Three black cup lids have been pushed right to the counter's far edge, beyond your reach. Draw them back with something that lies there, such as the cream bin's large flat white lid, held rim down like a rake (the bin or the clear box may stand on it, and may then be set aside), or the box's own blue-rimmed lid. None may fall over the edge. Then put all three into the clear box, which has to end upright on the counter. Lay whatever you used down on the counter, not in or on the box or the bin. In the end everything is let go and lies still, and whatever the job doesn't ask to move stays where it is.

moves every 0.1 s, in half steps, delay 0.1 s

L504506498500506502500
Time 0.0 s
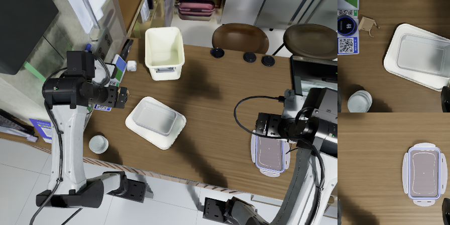C564 R575639305508588547599500483099 L444645338511588547598500479098

L506510498498510506500
L514524497497524512492
L520532497497536516492
L526542497497546522490
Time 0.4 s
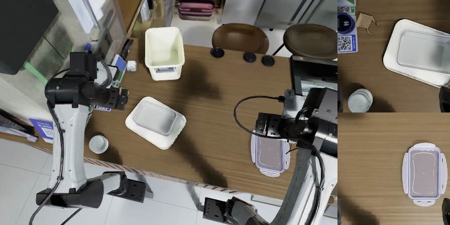C564 R575639305508588547599500483099 L446649337511590542596502472091

L528542497497550524493
L530540495497554524490
L528538495499554526493
L526540497499556526491
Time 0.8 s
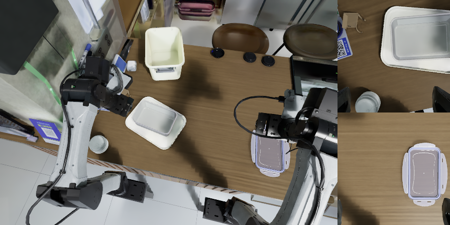C564 R575639305508588547599500483099 L450658336511593535586509449078

L526540495499556526494
L526540497497556524491
L526542497497556524493
L526544499497554524491
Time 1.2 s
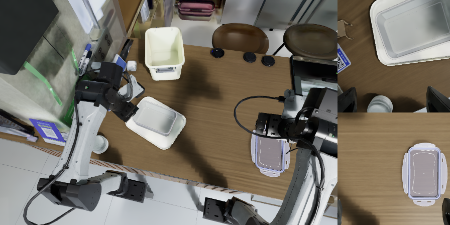C564 R575639305508588547599500483099 L454665335508595529567516428066

L526548499495554524494
L526548499493556524494
L526548499493556522500
L526548499495556522500
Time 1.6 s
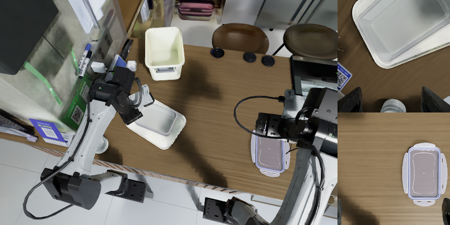C564 R575639305508588547599500483099 L458673334504597523544519412058

L526546499495558520500
L526546499493558520495
L528548499493558520495
L528548497493558520495
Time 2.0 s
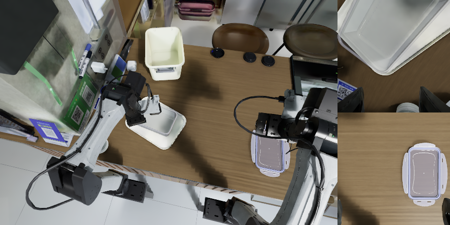C564 R575639305508588547599500483099 L463681333500598518517518403053

L528548497493558520500
L524544497493554518500
L522542497495550518500
L518532499497542514500
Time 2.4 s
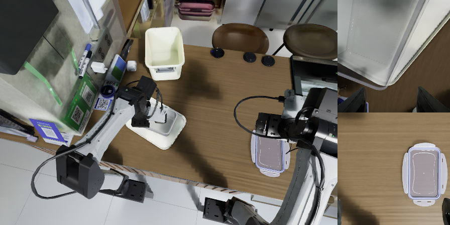C564 R575639305508588547599500483099 L467689332495599514489513401051

L516526499497536512494
L514522501496530510494
L514522499496528508500
L512520499496526508500
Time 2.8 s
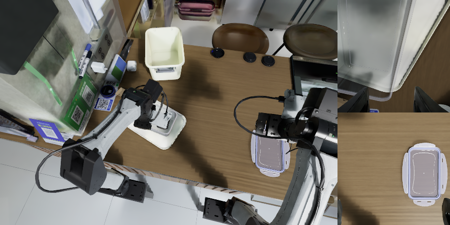C564 R575639305508588547599500483099 L468692332492599512475510404045

L512518499498522506500
L512518499498522506500
L512518499498520506500
L510514500498516504500
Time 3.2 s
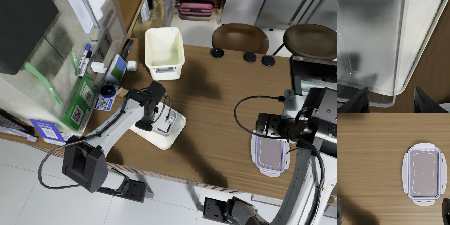C564 R575639305508588547599500483099 L470695332490599512466508406045

L508508500498512502500
L506504500498508502500
L506504502500506500500
L506504502500506500500
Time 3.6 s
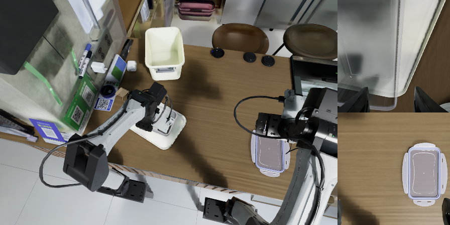C564 R575639305508588547599500483099 L470696331489599512464507407045

L506502502500506500500
L506502500
L504502500
hold
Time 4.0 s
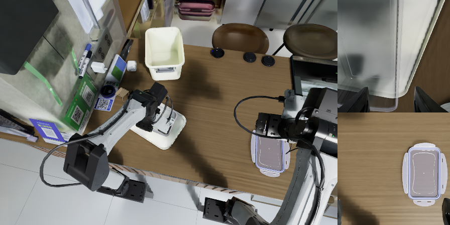C564 R575639305508588547599500483099 L470696332489599512461507408045

hold
hold
hold
L498510502
L494518502500502500500
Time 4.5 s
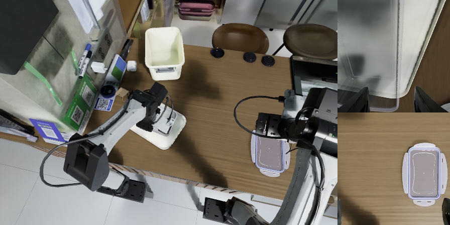C564 R575639305508588547599500483099 L471696332490599512461508408045

L490540502
L486554501498504502500
L488562499
L486562499
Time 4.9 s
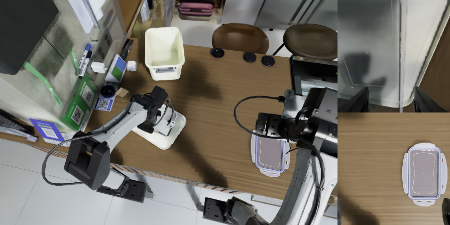C564 R575639305508588547599500483099 L471704332490599513458508410045

L488544499
L488530499
L490512500
L490504502
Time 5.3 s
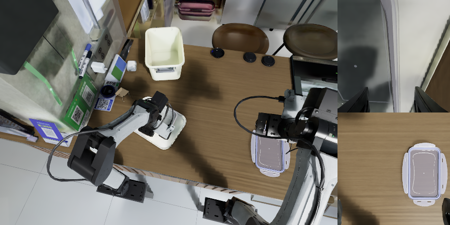C564 R575639305508588547599500483099 L470711332490599512457507410045

L490500502500496500492
L490500504500496500492
L490500504500496500484
L490500504500496500484
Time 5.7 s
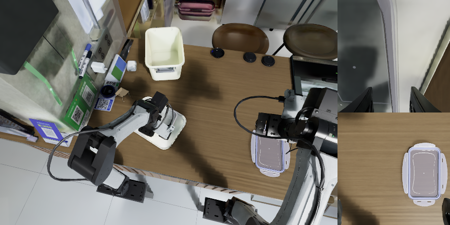C564 R575639305508588547599500483099 L470711332489599512457507410031

L492500502500496500484
L496500502500498500485
L498500500500498500488
L498500500500498500492
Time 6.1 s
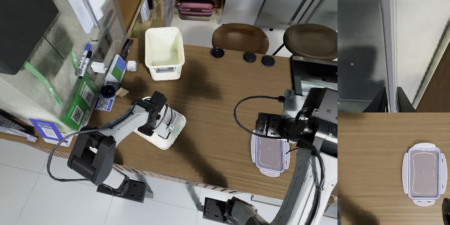C564 R575639305508588547599500483099 L469711332489599512458507409005

L500500500500498498495
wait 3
L500484500
L500466500502500498497
L514446497
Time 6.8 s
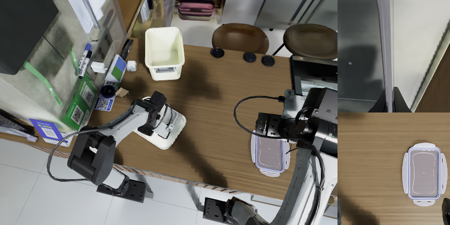C564 R575639305508588547599500483099 L469710332489599512459506409005

L526428493504500498497
L556428491508500496497
L583434486514500493497
L587446480514498491497
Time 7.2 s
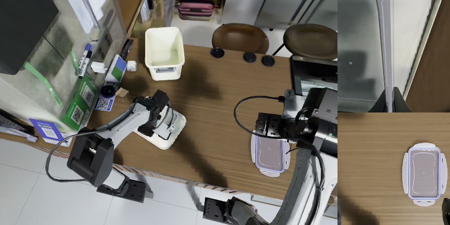C564 R575639305508588547599500483099 L473704327487599508457501410005

L585456476512496491497
L587462474510494494497
L591466470510494494497
L571474479508492496497
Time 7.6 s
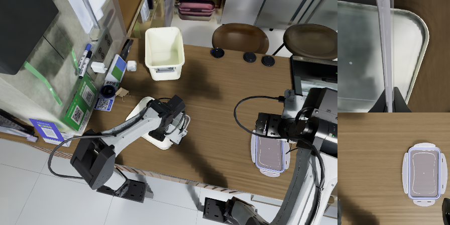C564 R575639305508588547599500483099 L486701321489599510455504411005

L569480477508492496497
L575480474508492496497
L588480466506494496497
L571480475506494496497
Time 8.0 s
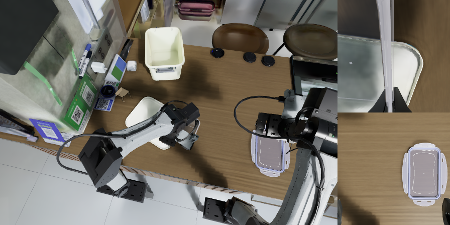C564 R575639305508588547599500483099 L496700315488599510456504410005

L571484475506494496497
L577488470506494496497
L590490462506496496497
L571490471506496496497
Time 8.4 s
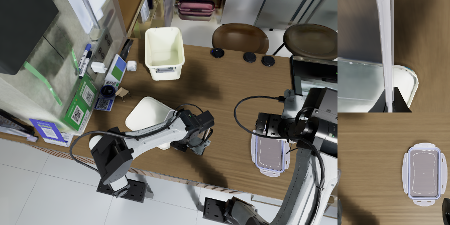C564 R575639305508588547599500483099 L507701310488599511457504410005

L569490471506494494497
L575490468506494494497
L588492460506496496497
L568492467504498496497
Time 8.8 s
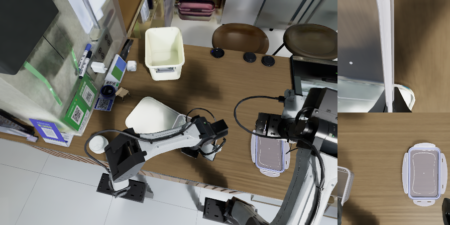C564 R575639305508588547599500483099 L517702305488599511458505410005

L557502473504496496497
L549508480504496494497
L549514478504498494497
L541508480504500496497
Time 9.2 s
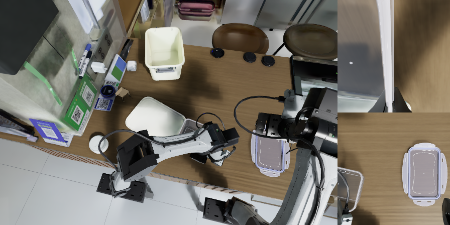C564 R575639305508588547599500483099 L522706301486598511459504409005

L537506488504500494497
L532504494506500492497
L528506495506500492497
L520508493504500494497
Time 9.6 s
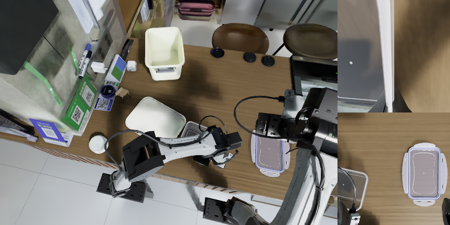C564 R575639305508588547599500483099 L525708301488599512459506409005

L514514489
L508516490
L508516490
L508514490
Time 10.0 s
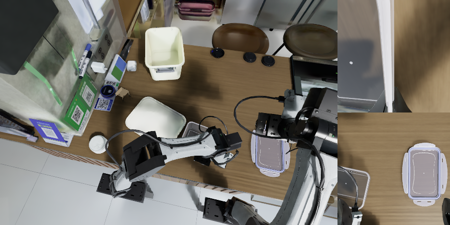C564 R575639305508588547599500483099 L526710301489599512460506409005

L508510490
L508506490
L507504488
L505504488
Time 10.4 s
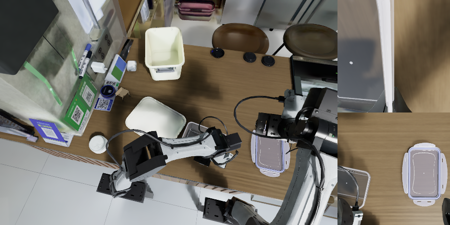C564 R575639305508588547599500483099 L526711301489599512460507409005

L507504488
L507504488
L506504490
L504502494
L502502496
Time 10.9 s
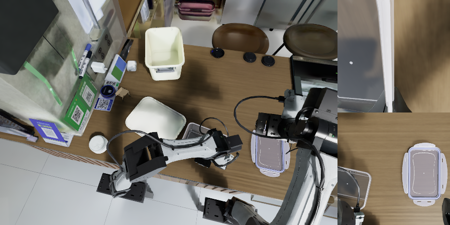C564 R575639305508588547599500483099 L527711300489598514460508409004

hold
hold
hold
hold
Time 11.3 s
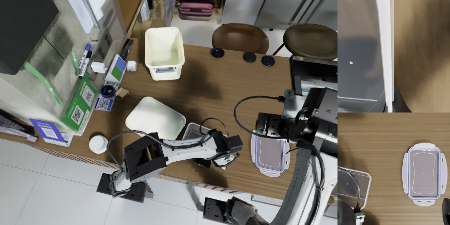C564 R575639305508588547599500483099 L527711300489598514460508409004

L500502498498502500537
L500502498498502500537
L502500500500502500522
L502494502
L502494502
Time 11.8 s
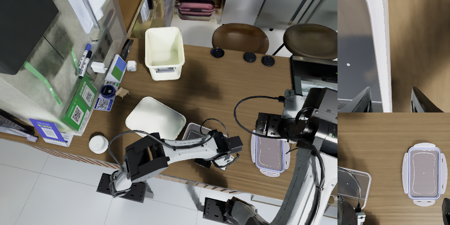C564 R575639305508588547599500483099 L527712300488598513459507409040

L502494502
L502472502
L502450502502500496500
L506422504502498492500
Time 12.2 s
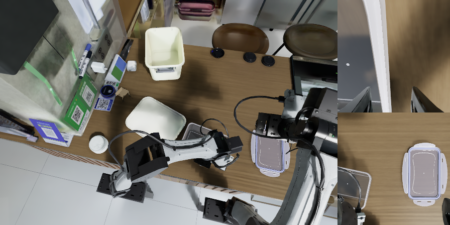C564 R575639305508588547599500483099 L526711300486598513459506409040

L510400506503498488500
L512384507505498484500
L512406507505498482500
R502504502500504502500 L501410512505490480500
